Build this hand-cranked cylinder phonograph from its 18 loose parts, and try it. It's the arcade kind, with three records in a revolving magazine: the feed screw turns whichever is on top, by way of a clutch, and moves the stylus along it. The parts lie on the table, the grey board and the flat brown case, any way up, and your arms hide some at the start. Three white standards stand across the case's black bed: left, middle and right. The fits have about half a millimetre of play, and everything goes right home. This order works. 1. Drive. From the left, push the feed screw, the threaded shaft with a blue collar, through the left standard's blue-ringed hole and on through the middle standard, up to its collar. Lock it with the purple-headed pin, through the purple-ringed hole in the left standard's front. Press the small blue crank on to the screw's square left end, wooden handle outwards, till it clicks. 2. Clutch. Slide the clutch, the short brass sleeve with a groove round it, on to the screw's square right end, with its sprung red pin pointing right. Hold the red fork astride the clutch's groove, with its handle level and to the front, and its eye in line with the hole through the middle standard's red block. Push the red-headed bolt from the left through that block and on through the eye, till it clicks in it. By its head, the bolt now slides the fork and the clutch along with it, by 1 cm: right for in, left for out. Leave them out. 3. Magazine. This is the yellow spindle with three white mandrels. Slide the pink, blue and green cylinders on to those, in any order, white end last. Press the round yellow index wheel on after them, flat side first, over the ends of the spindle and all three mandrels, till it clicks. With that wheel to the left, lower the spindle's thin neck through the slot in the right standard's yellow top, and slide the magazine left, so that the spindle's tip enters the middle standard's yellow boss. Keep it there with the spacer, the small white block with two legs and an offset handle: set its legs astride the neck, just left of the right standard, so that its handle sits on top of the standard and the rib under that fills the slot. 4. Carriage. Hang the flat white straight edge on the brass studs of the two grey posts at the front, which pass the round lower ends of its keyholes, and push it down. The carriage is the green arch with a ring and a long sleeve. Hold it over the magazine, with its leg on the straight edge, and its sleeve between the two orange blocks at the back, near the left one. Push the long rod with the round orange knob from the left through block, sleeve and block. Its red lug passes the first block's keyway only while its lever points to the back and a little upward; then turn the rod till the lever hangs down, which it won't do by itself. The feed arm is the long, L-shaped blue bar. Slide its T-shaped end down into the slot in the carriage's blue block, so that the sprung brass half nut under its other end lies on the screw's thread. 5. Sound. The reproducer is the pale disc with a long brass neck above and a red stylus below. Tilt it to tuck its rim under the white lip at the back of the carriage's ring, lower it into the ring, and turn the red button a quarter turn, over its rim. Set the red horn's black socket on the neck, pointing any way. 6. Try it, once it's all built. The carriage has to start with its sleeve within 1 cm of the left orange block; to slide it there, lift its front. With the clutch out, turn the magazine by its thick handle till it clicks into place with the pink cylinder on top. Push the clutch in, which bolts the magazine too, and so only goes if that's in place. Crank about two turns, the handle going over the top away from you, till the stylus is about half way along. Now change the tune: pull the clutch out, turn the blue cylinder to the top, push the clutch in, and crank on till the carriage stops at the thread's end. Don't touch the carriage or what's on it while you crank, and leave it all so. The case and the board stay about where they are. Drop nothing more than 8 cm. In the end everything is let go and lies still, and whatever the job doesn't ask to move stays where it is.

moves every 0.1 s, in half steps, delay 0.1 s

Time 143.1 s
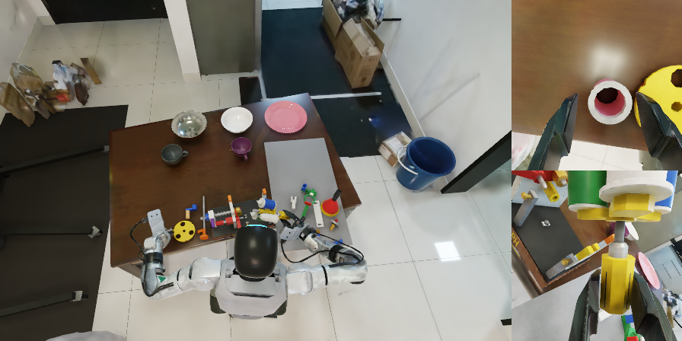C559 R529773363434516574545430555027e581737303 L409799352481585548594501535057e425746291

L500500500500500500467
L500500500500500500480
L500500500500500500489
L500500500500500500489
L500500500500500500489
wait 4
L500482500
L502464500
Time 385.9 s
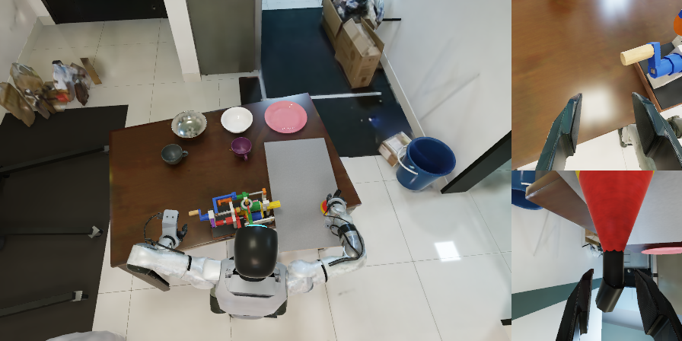C559 R587779385520565573404497529040e580729311 L431771352510561579599500488049e428702303

R504510500
R502508498
R500508498
R500508498
R500506498
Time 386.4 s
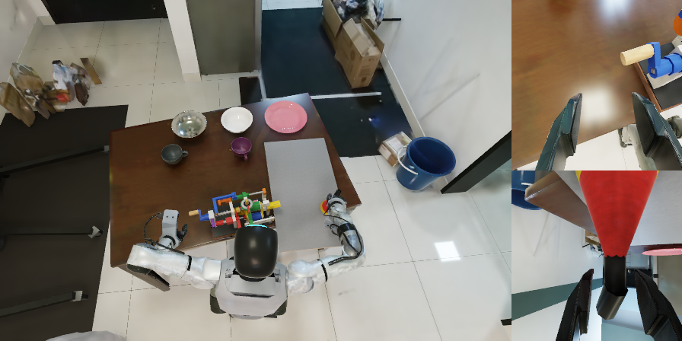C559 R588781386520565573404498529040e579730312 L431771352510561579599500488049e428702303

R500504498
hold
hold
hold
R498500500500500500468
R498500500500500500468
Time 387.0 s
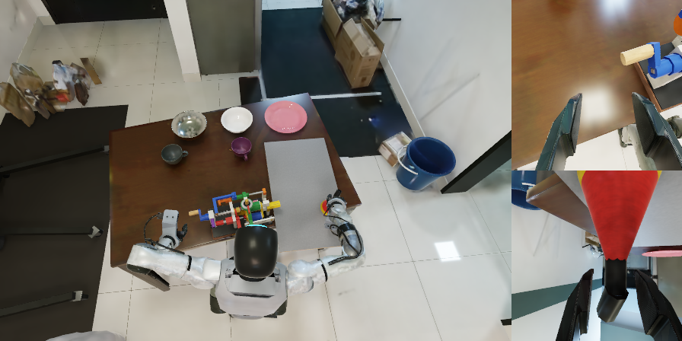C559 R588781386521566573404498529034e579730312 L431771352510561579599500488049e428702303

R498500500500500500481
R498500500500498500486
R498500500500500500486
R500500500500500500486
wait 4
R500482500
R500464500
R480452499497504516490
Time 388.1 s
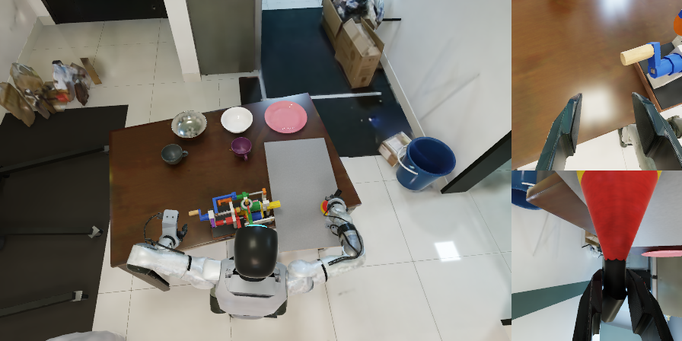C559 R588780386521566572404499528023e579729311 L431771352510561579599500488049e428702303

R462450498493508530490
R438462493490514548490
R424470491487516559490
R414472492485518567490
R410468494485518569490
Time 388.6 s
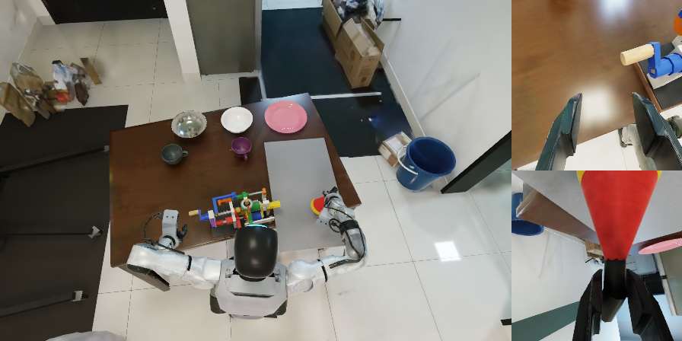C559 R578773384508575566410477538023e579725311 L431771352510561579599500488049e428702303

R410468494485518571490
R410466494487518571490
R410462494487520571490
R408460496487520569490
R406462494485518571490
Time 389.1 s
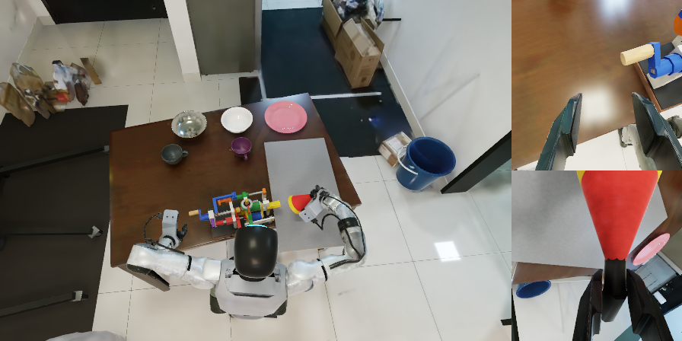C559 R560767382480579558438444555023e579725312 L431771352510561579599500488049e428702303

R408464492485518571490
R408464492485518571490
R408462492485518571490
R410460494487520571490
R410460494487520571490
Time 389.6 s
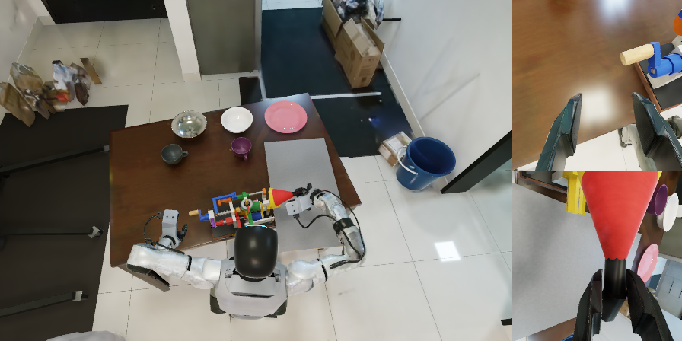C559 R542762380451568554479431569023e579726312 L431771352510561579599500488049e428702303

R410460494485518569490
R410460494485518569490e496526508
R412458494485518571490e496530510
R414452496487520571490
R416446496489520569490
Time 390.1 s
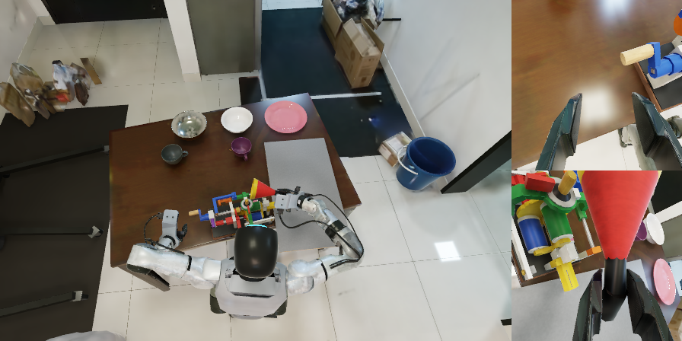C559 R523757378430545556524441577023e578731314 L431771352510561579599500488049e428702303

R418454494487520567490
R420458492485518567490
R420458494485518569490
R424458493485518567490
R426456493487520565490
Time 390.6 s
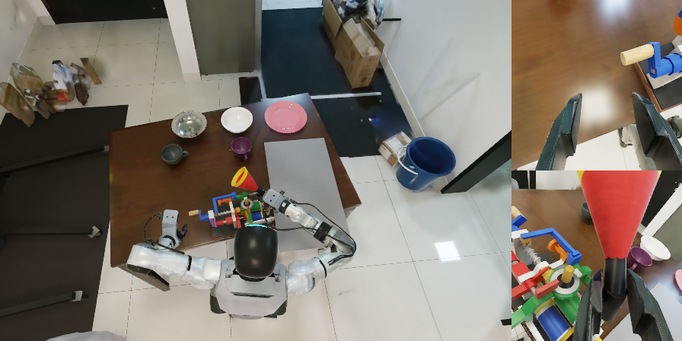C559 R506751377425518563556467576023e575739318 L431771352510561579599500488049e428702303

R436464493491518558490
R446472494490516552490
R472498497495510532490
R488520501501506514490
R500516500504502504490
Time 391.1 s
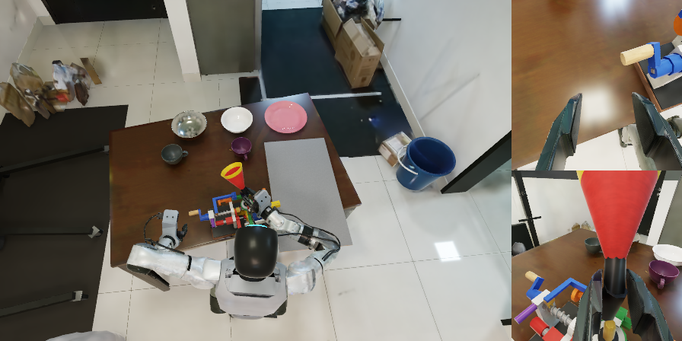C559 R491748376431496572572502570023e565752323 L431771352510561579599500488049e428702303

R496500496504498504490
R496490494e496508496
R496490494
R496488496
R496484496506498502490
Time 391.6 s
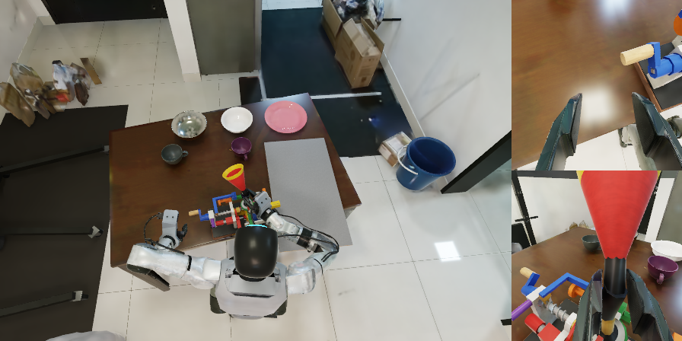C559 R492751376432496573573502569023e564755322 L431771352510561579599500488049e428702303

R496488496
R496490496
R498492498
R498496500
hold
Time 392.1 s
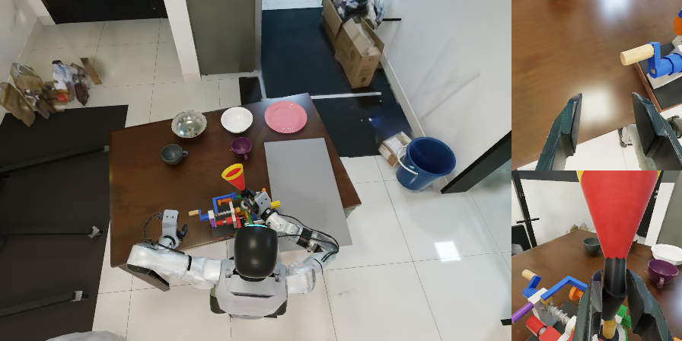C559 R491749376431494572572501569023e564755322 L431771352510561579599500488049e428702303

hold
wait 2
R502506502
R502512500500500502490
R502516500
R500522500500500502490
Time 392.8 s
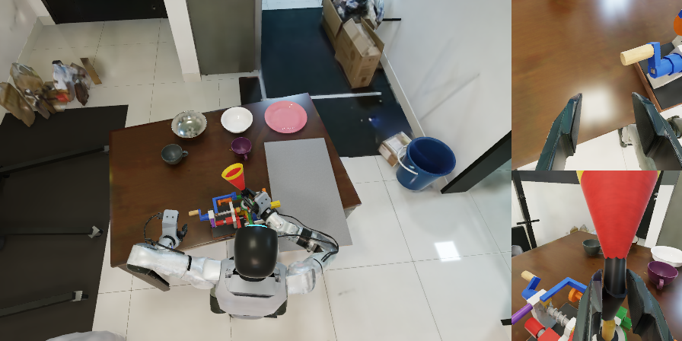C559 R491749376431492572572501569023e564755322 L431771352510561579599500488049e428702303

R500522498
R500524498
R500522496
R498524496
R498524496
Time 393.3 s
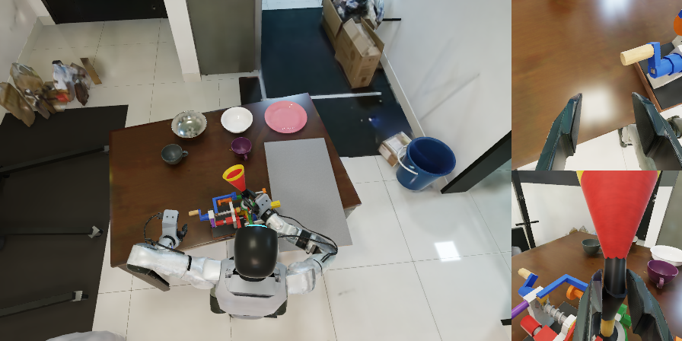C559 R492752377431491572572501569023e563757320 L431771352510561579599500488049e428702303

R498526496
R498530496
R498534496494500496490
R498538496494500496490
R498544494492498494490
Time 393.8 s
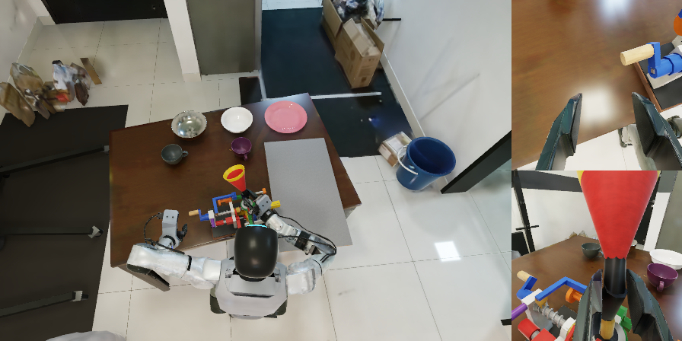C559 R492752377432486572573501569023e563758320 L431771352510561579599500488049e428702303

R498548494490498492490
R500552494487500489490
R500554494485500487490
R500558496483500487490
R500562496481500487490
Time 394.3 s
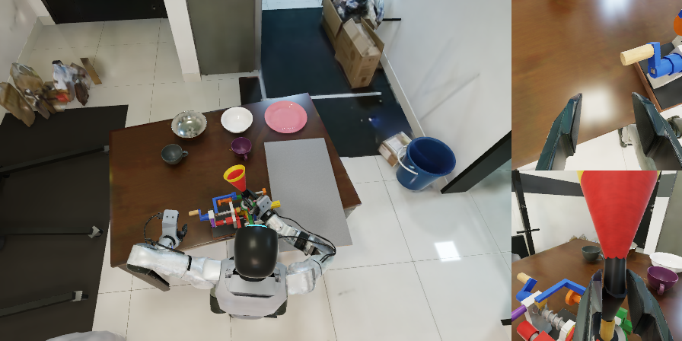C559 R492752377432484572572501569023e562759319 L431771352510561579599500488049e428702303

R502566496481500485490
R500564494481500485490
R500560494483500487490
R502562494483500487490
R502560494483500487490
R500560494481500487490
R500562494481500485490
R502562496481500485490
R502562496481502485490
R502562496481502485490
R502562496483500485490
R500552496483500487490
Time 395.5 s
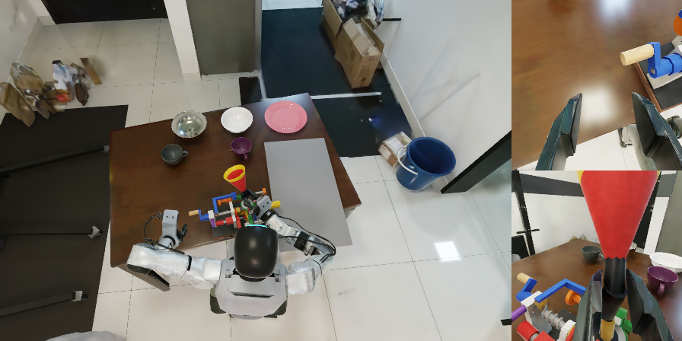C559 R492752377432484572572501569023e562759320 L431771352510561579599500488049e428702303

R500542496485500487490
R500532496485500489490
R500526496486500491490
R500522494486498493490
R498520494488498493490
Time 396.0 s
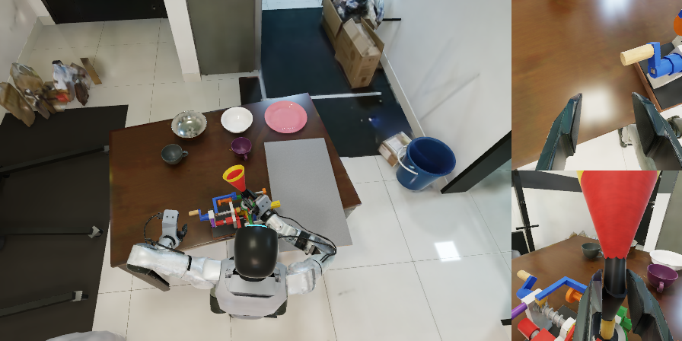C559 R492752377432487572572500569023e563758320 L431771352510561579599500488049e428702303

R494520492490498494490
R491520488490496496490
R492518490492496498490
R494518494492498498490
R500518500494500496490
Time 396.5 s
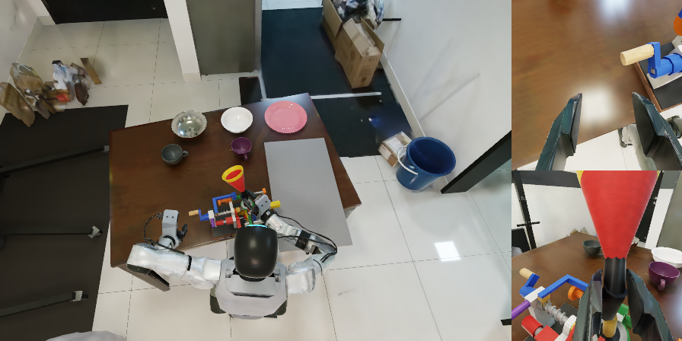C559 R491752376431489572572500570023e563757320 L431771352510561579599500488049e428702303

R506518504494504496490
R512520507494506494490
R515522511494506494490
R514522509494506494490
R510522506492504496490
R502520496492500496490
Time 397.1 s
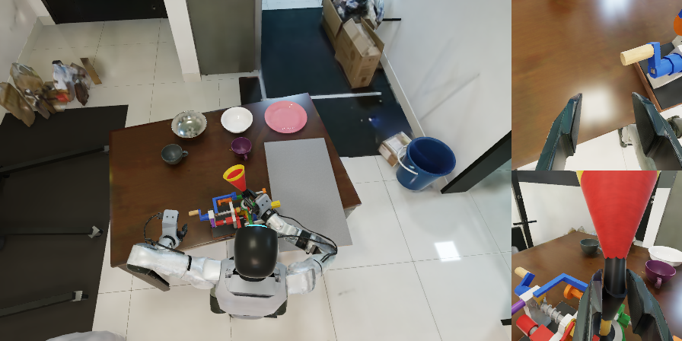C559 R492753377432490573573499568023e563757320 L431771352510561579599500488049e428702303

R496518492492498498490
R491516488492496498490
R487514487494494500490
R492514490494496500490
R498512496
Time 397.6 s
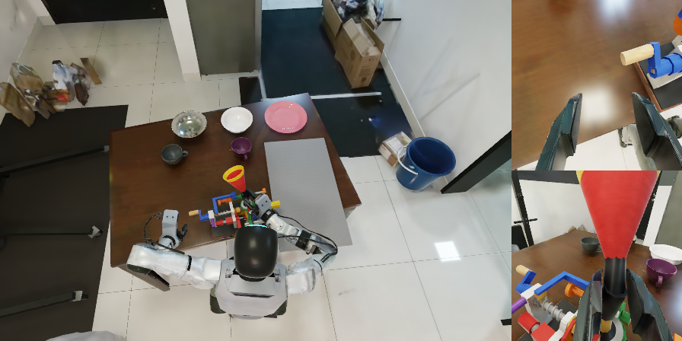C559 R492753377432491573573500569023e563757320 L431771352510561579599500488049e428702303

R498514496
R498514496
R498514496
R498512496
R498514496
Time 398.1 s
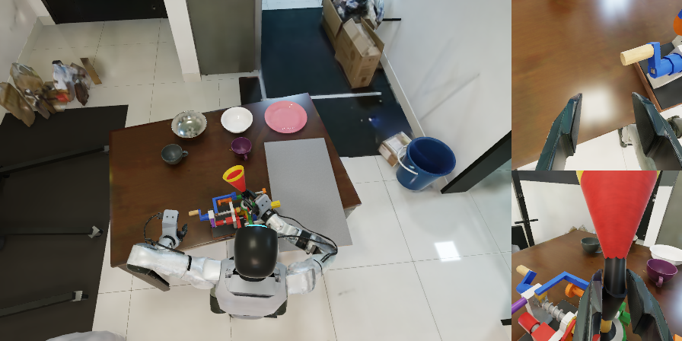C559 R492753377431491572573500569023e563757320 L431771352510561579599500488049e428702303

R498514496
R498512496
R498512496
R496516496
R496520496500500500490
R498522498
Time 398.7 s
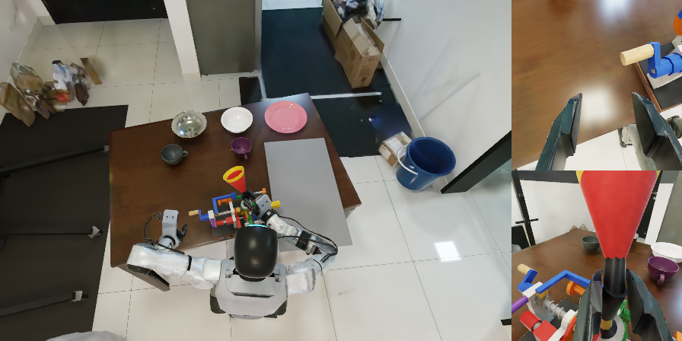C559 R492754377432492573573502569023e563757320 L431771352510561579599500488049e428702303

R496524498
R496528498
R498532496496498492490
R498534496494498490490
R498538496492500490490
